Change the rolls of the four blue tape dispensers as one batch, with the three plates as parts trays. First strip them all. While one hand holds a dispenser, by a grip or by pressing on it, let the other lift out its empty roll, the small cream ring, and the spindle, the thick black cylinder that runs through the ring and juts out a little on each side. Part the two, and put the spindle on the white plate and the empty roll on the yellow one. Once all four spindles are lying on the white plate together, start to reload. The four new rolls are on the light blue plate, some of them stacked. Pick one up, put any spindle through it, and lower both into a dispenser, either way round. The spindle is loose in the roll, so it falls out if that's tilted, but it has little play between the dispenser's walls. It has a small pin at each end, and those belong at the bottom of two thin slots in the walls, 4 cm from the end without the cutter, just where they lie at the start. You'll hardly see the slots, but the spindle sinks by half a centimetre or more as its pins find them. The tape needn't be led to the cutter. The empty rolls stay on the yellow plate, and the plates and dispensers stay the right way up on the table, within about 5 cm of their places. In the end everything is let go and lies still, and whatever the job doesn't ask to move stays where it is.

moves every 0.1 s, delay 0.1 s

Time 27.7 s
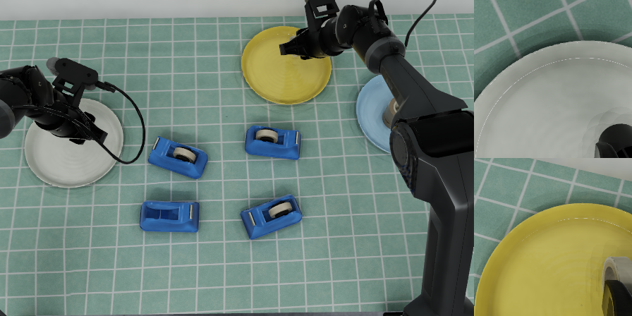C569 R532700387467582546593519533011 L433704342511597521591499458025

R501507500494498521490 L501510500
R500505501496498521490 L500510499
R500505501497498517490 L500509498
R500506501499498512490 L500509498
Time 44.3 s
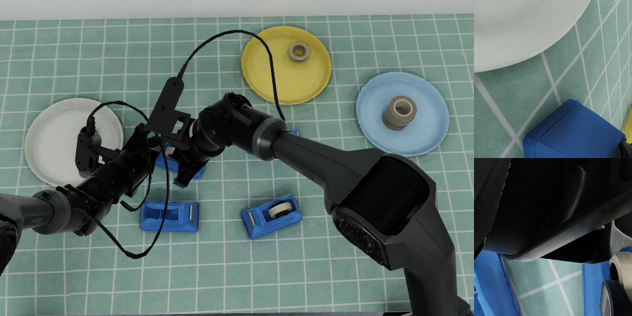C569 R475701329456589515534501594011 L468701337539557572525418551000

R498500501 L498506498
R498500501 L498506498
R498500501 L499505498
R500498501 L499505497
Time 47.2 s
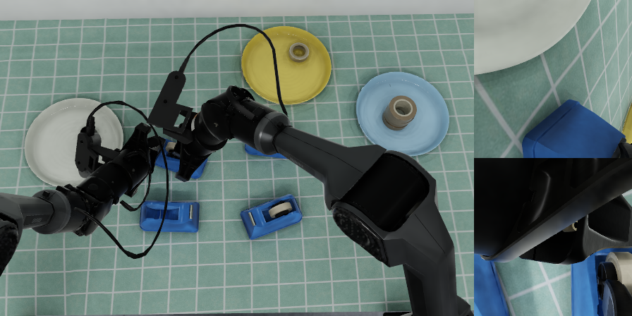C569 R476700332455588515534501594010 L468701337539557572525418551000

R503498501 L500502499
R503494499 L500502499
R503489499 L499502499
R502484499498500499490 L499502499
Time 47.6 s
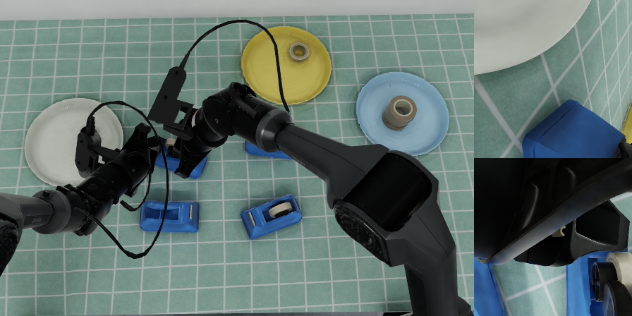C569 R476697332455588515534501594010 L468701337539557572525418551000

R502482498496500500490 L499502499
R509475497494503501491
R514469496492507502491 L499502499
R513474496493508502491
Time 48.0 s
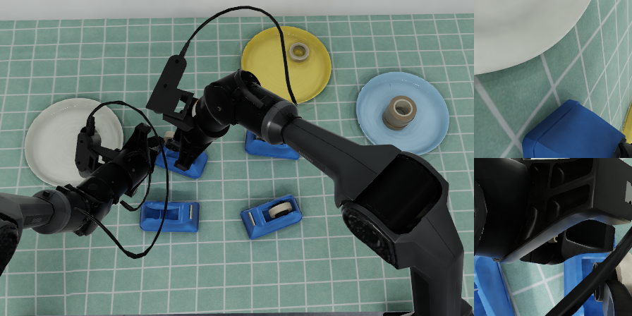C569 R478687332453587513537506593010 L468701337539557572525418551000

R520478495495510502491 L499494499
R528481492497512501491 L499487499
R536481490498514500491 L499481499500500501500
R527489493498511500491 L500481500
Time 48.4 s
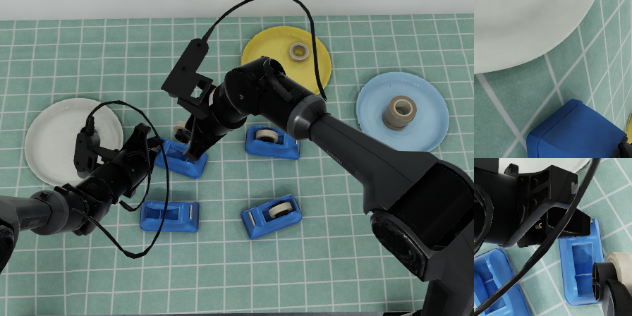C569 R484678331452586517547509588010 L467701336538561570527421554000

R528491495499512500491 L503477502506504501500
R533491494500513500491 L505473502511507503500
R540489493500514500491 L507469502514509504500
R530492495500511499491 L507469504514508502500
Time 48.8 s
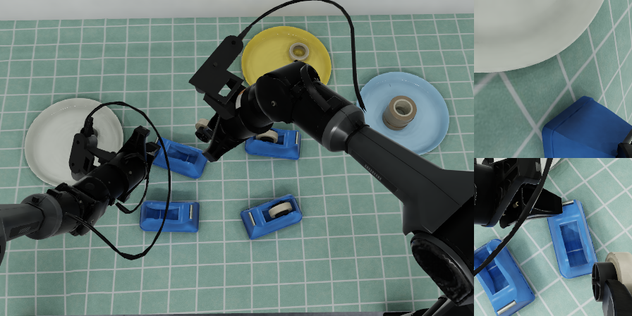C569 R494672329453585523558510581010 L465701333536565567535424555000

R530492495500511499491 L510466506516508500500
R534492493500513499491 L512462507518510500500
R540490492500515499491 L514459507520511501500
R531494495500511499491 L514461509519509499500
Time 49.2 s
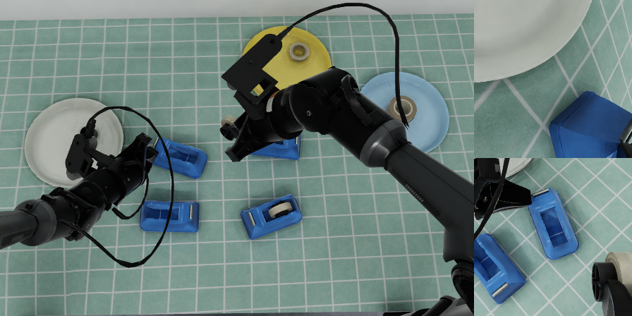C569 R504666327455584531568510573010 L465700331537564567545425547000

R530492495500511499491 L515461508519509499500
R533489493499512499491 L516460507520510499500
R538485491499514499491 L517457506522512500500
R529492493498511498491 L516460507519510498500
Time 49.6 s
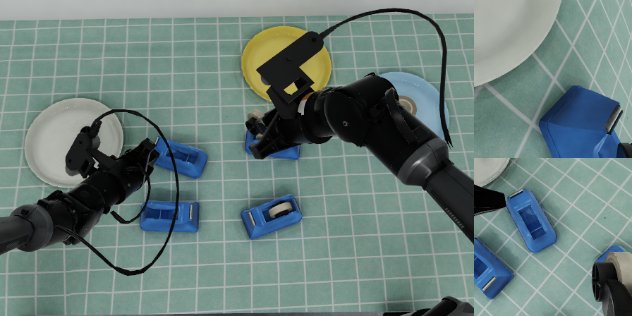C569 R513659326458582539577510563010 L466698330538562568555425537000

R516501495498506498491 L518458506521512499500
R508508496497503497491 L520456504523514501500
R505510497497501497491 L522453501526517503500
R505509497498501497491 L523453500527517504500
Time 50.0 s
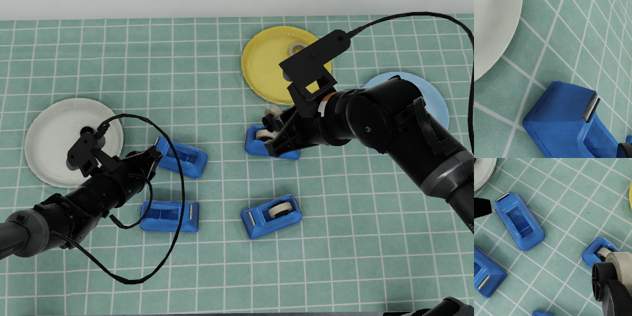C569 R516657326460582541580510559010 L468695328543558569565427522000

R504509497498501498491 L524453500528518503540
R503507498 L524453500528518503540
R502504499 L524452499528517503531
L525452497528517503511
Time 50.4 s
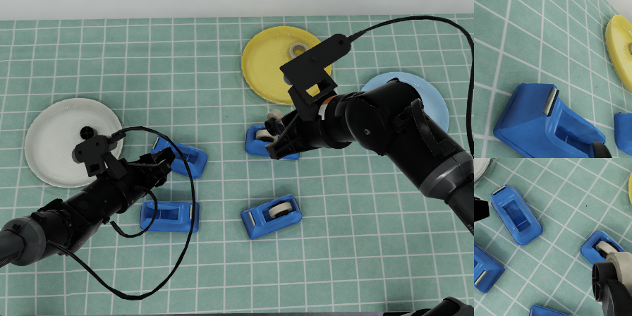C569 R517659325461583540580509559010 L473690325549552570575434496040

L524453497528517502500
L524453497528517502500
L524453496528517502500
L525453495529517501500
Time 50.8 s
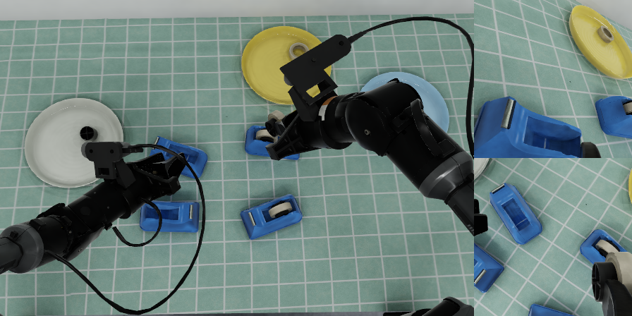C569 R518660325462584539581509559010 L477687322555547569580447472042

L524453495529516501500
L525452495529516500500
L524451494529516500500
L524451494529516500500
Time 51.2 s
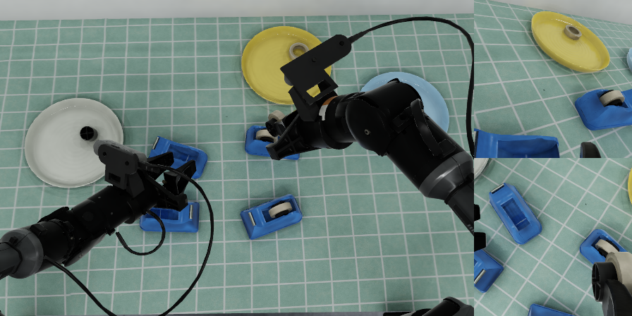C569 R518660325462584539581509558010 L481683320562540567578463450042

L525451493529516499500
L525451493529516499500
L526450493530516498500
L526449493530515498500
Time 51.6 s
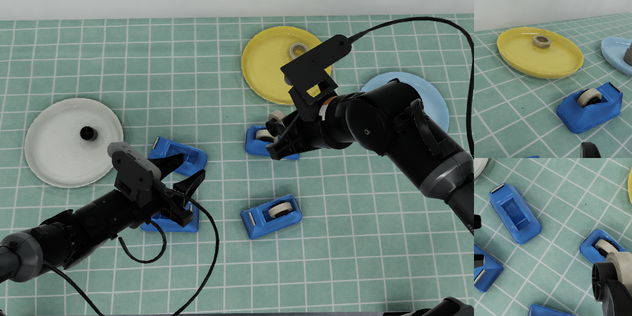C569 R518660325462584539581509558010 L485680316569536563571483432042

L526447493530515497500
L526446494530515496500
L526446493531515496500
L527446492531515495500
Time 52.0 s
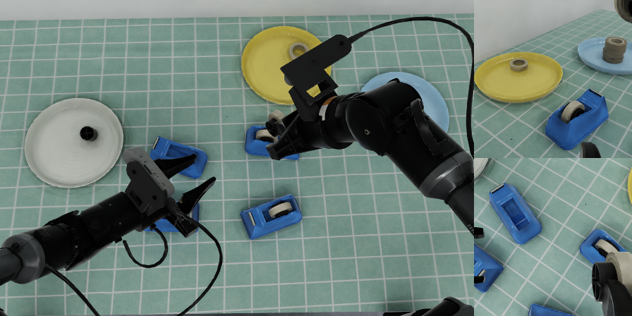C569 R518660325462584539581509558010 L490677313575530559560506420042

L526446493531514495500
L526446493530514494500
L527451502523509492500
L527455508517505490500
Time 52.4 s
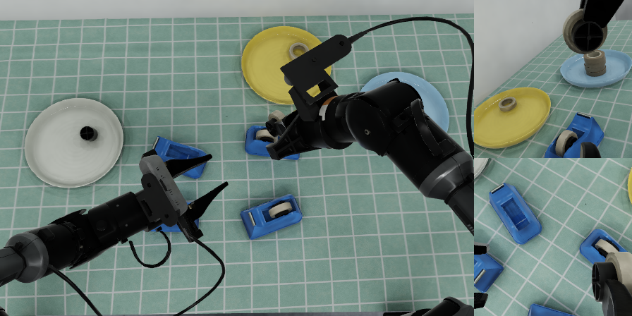C569 R518660325462584539581509558010 L496672312581523554548528417042

L525459512512502489500
L521460512509501488500
L518461511508501488500
L516463509508501489500
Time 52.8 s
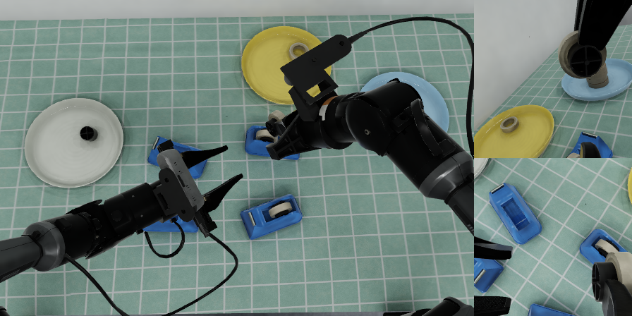C569 R518660325462584539581509558010 L501671315581521554547531417042

L515463508508501489500
L514463507508501489500
L514463507507500488500
L514462507507500488500
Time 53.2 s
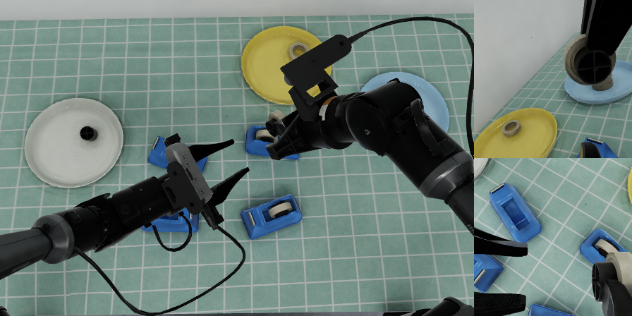C569 R518660325462584539581509558010 L503671318581521555548532418042

L512462505507501489500
L510462503508501489500
L509463502508502489500
L509463501508502489500
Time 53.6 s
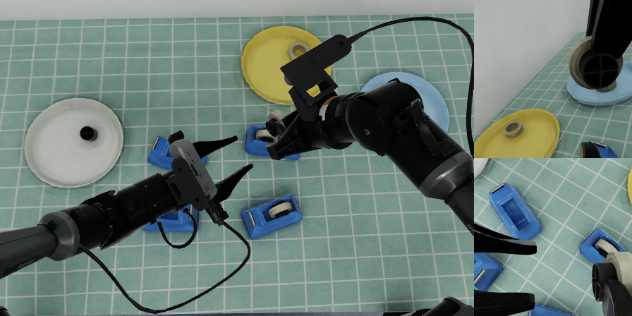C569 R518660325462584539581509558010 L504671319580521556548532418042

L508463501507502488500
L508462501508502488500
L507466501507502489500
L505474499505501492500
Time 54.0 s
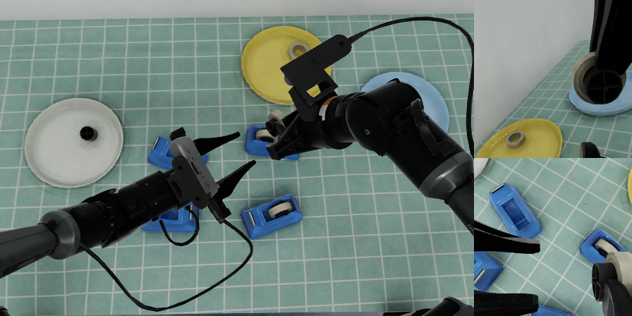C569 R518660325462584539581509558010 L506664319582512556550532419042

L503485499503501495500
L501493499
L500498500
hold
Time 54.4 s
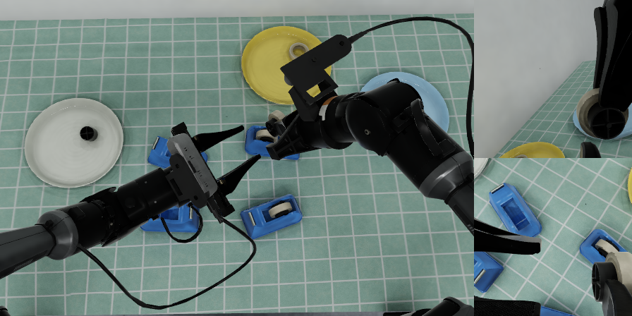C569 R518660325462584539581509558010 L506662319583509555550532420042

hold
hold
L507501506
L515502511
L521504515500499499500
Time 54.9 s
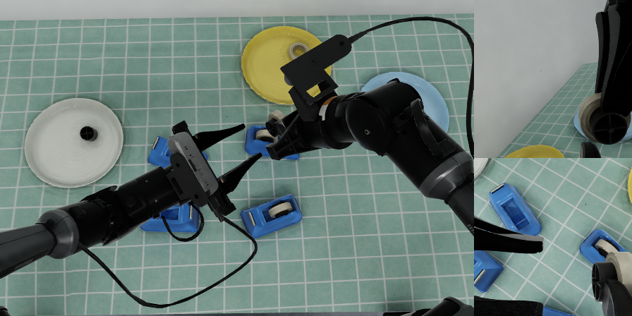C569 R518660325462584539581509558010 L508660321583507555550532420042

L523508516
L519509514
L515507511500498501500
L510506507500499501491
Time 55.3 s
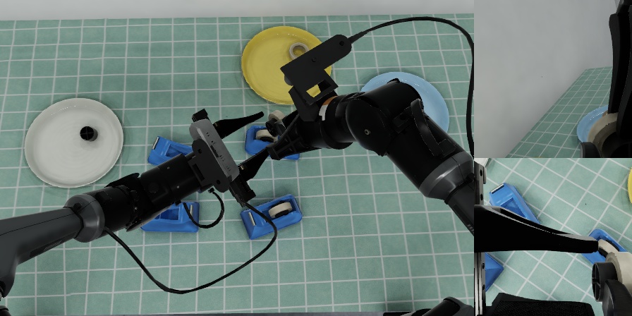C569 R518660325462584539581509558010 L515661325583506556551532420042

L506507505500499502491
L503507503499499502495
L502507502
L501508501
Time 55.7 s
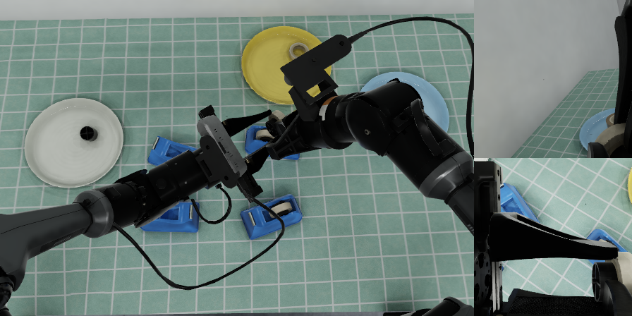C569 R518660325462584539581509558010 L516661326583505556552532421033

L501508501
L500508501
L500508501
L500507501
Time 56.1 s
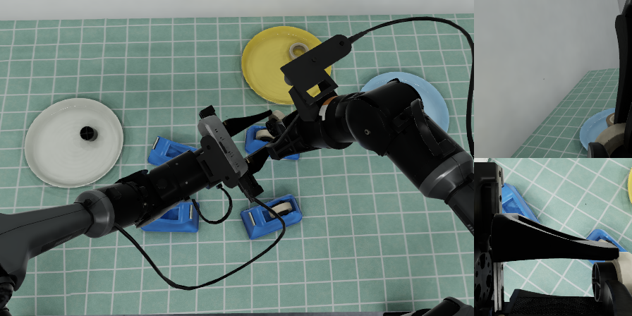C569 R518660325462584539581509558010 L516662326582506556552532421033

L500504501500500501489
L500503500500500500489
L500501500500500500494
hold
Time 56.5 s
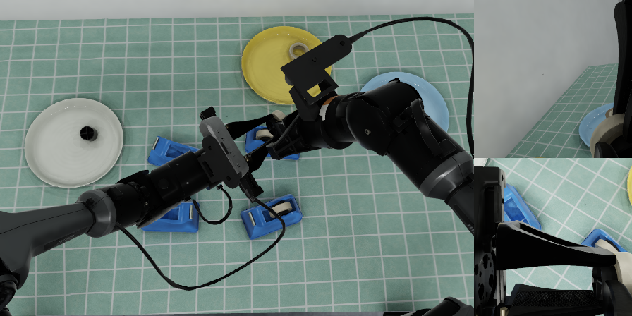C569 R518660325462584540581509558010 L516663326582507556552532421025

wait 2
R502500502 L491500495500500500507
R505500504 L483499490
R509500507 L469505490498496505500
R511501510 L461509493496493510500
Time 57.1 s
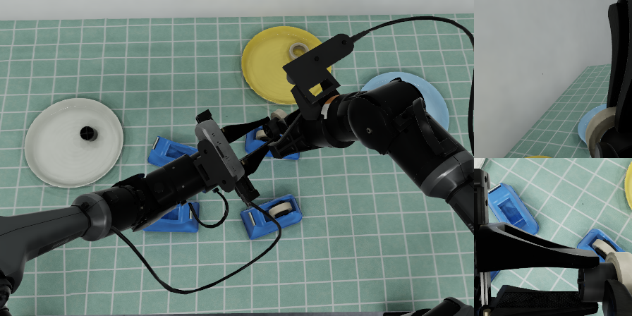C569 R520660326462583540581509558010 L513663324582508557552532421025

R508501508 L467509496497493510500
R507504513500500499491 L465511502496491511500
R508507520500501499491 L461513506495489512500
R507507521 L463512506495490511500
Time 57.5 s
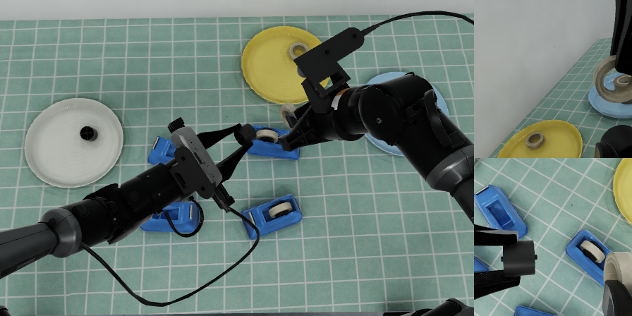C569 R523661330463584540582508557010 L501666324575520564555536424025

R505508526501502500491 L461513507494489511500
R502509530502503500491 L459514508494489512500
R501508528502503500491 L463512507494490510500
R500509529502503500491 L462513508493489510500
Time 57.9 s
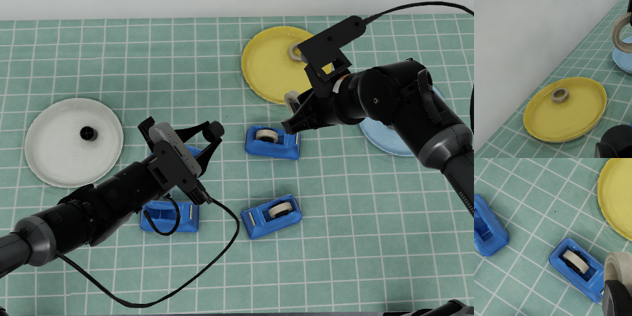C569 R524664338465584542584507554010 L489670327563533570559538429025

R500511531502503500491 L459514509492488511500
R500509528502503500491 L464512507492490510500
R500511530502503499491 L462513507491489509500
R499512532502503499491 L460512509490488509500
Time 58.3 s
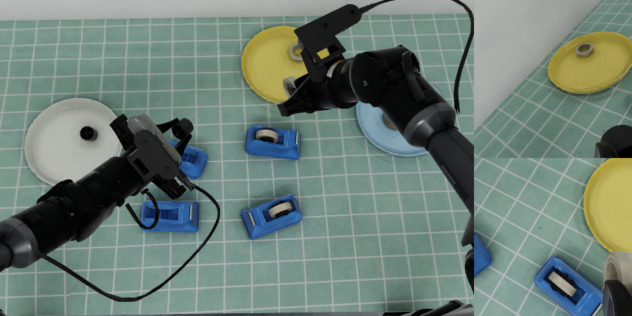C569 R524668346467584544585507552010 L477674330550546574564538433025

R499510528502503499491 L467509509492490508500
R499511529502503499491 L466508510491490507500
R498512532502504499491 L463508511490489507500
R499511528501504500491 L469506509491490506500
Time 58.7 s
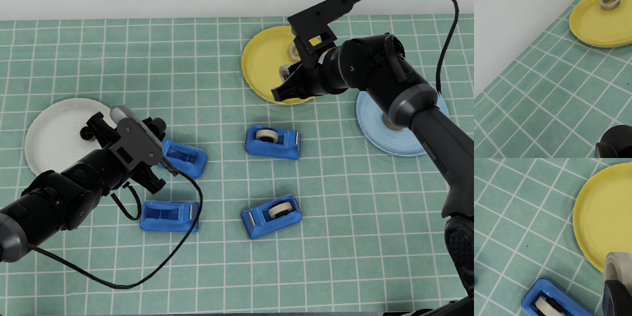C569 R523673355469583546587505549010 L465679333536558573568537437025

R499513529501504499491 L467508509490490506500
R498514532502504499491 L464510511488489506500
R498511527502504499491 L471509508490491505500
R497512527502504499491 L469512508488491504500
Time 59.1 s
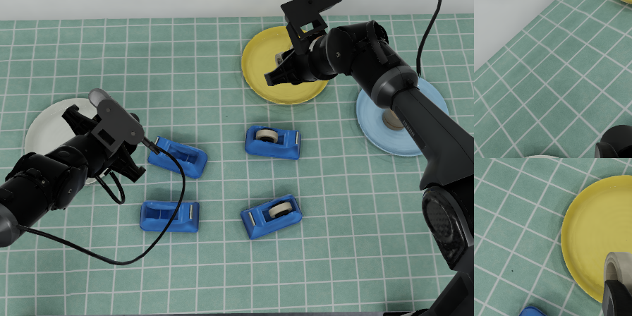C569 R522678363472583547589504546010 L454681336523568570573535442025

R496514530502504499491 L466513509486489503500
R496511525502503500491 L472511508488491503500
R495514526502503500491 L471512508486491502500
R495516529502503499491 L467513509484490502500
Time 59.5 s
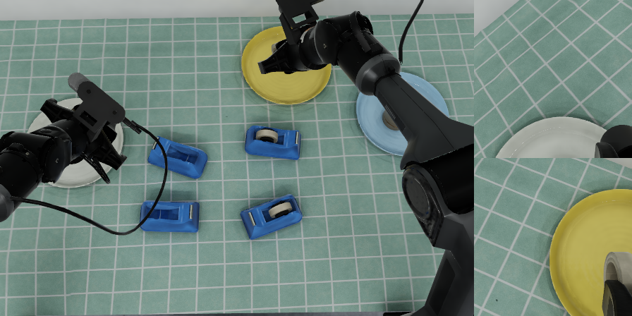C569 R521683371474583549590503543010 L445685339514578561579529445025

R496513524502503499491 L473511507487492501500
R496516524501503499491 L472512506487492500500
R495518526502503499491 L468515508485491499500
R495514522502503500491 L474512506487493499500
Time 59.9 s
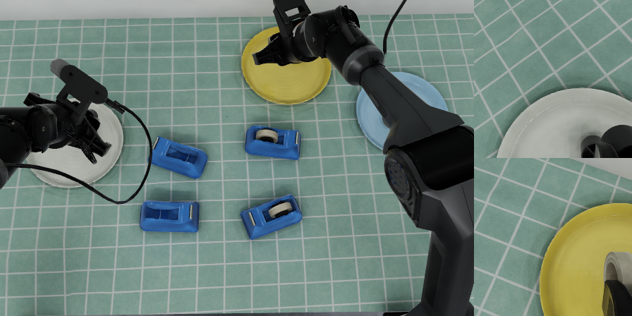C569 R519689379477583551592502539010 L435690342508586550584521450025

R495517518501503499491 L475512505487493498500
R495518515501503499491 L477513504487494498500
R495518515502502499491 L477513505487494497500
R496514511 L483509502490496498500
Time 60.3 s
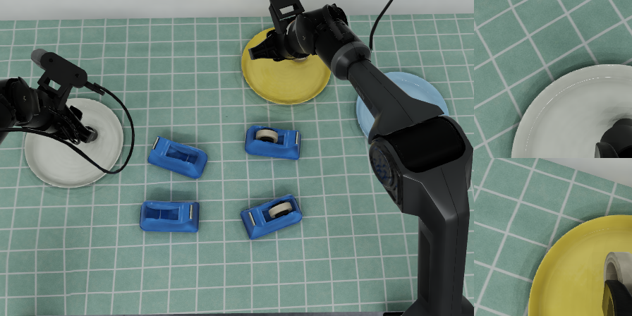C569 R519696384480583552594501535010 L427694345506592538588512455025

R496506507 L487509501491497498500
R496500504 L490509500492498497500
R496498503 L491509500493498497500
R497498503 L492508499494499497500
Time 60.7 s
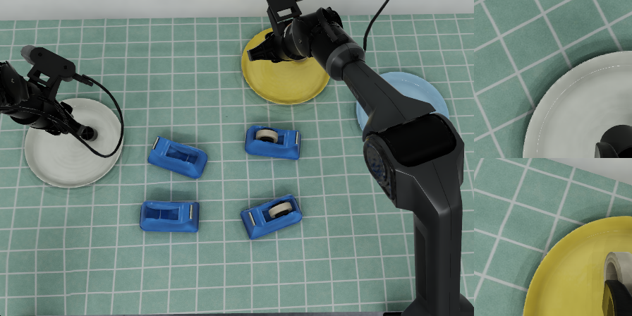C569 R519698385480583552594500535010 L423698346508595530590506457025

R497498503 L494507500494499498500
R497499502 L494506500494499498500
L494506499494499498500
L494505499495499498500
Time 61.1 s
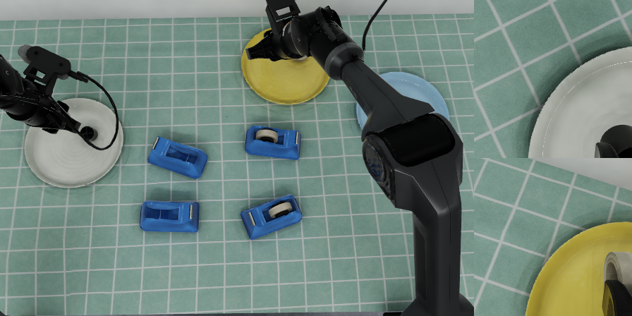C569 R518697386480582553594500535010 L421700347509596525591502458025

L496503498496499499500
L497501498
L498500498
L498499497
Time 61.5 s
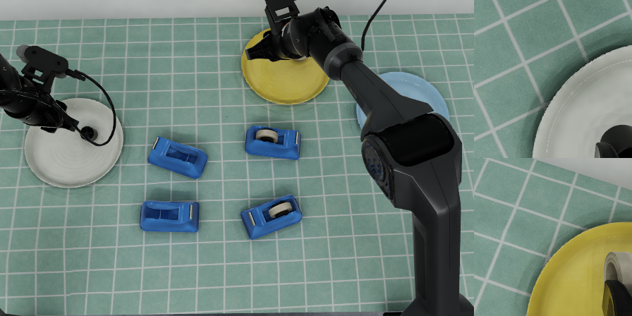C569 R518697386480582553593500535010 L421701347510597523591501458025

L498499497
L498499497
L499499498
hold
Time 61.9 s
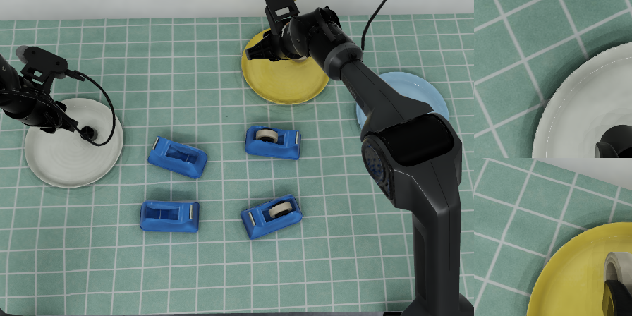C569 R518697386480582553594500535010 L421701346510597522591500459025

hold
hold
R502502500498501504491 L500502501
R503504501496501508491 L500506503501501500500
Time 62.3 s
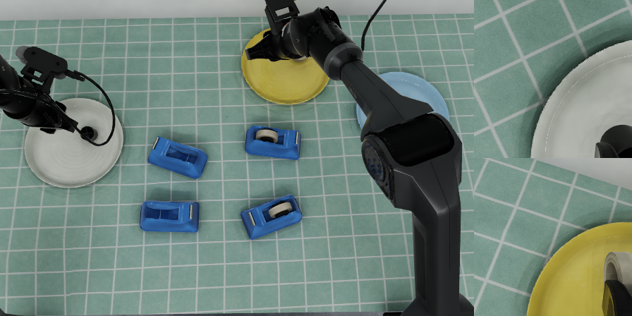C569 R518697386480582553594500535010 L421701346510597522591500459025

R502507500493500514491 L500510503
R504510501491500517491 L501514503
R505511500491499520491 L501514503
R503511499491499521491 L501514501
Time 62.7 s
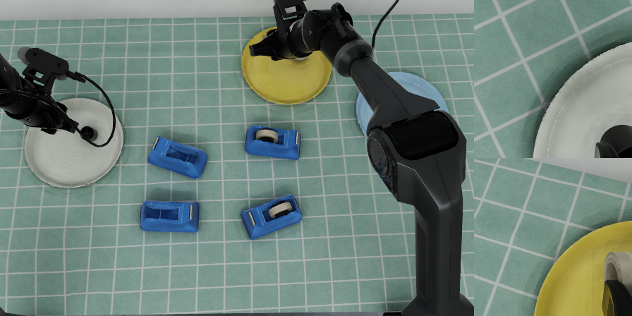C569 R519700387464581547592522533010 L420704347510597522591500458025

R502510498493499521491 L502512499
R501511497493499520491 L502512498
R501512497495499515491 L502511499
R501514496496499511490 L502510499
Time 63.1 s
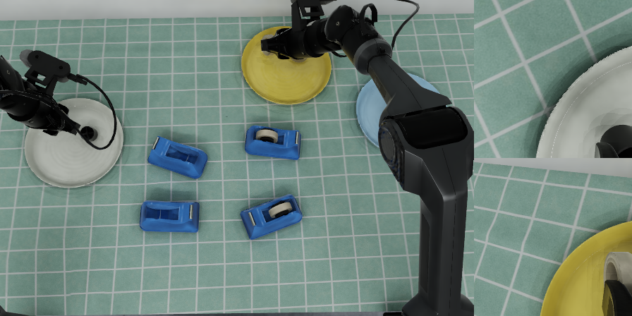C569 R519702388450575544586540531010 L420706347510597522591500458025

R501511496497499506491 L502508498
R501507495498499503491 L502507498
R501504495498499502523 L502506498500500500517
R501503495498499501523 L502505498500500500517
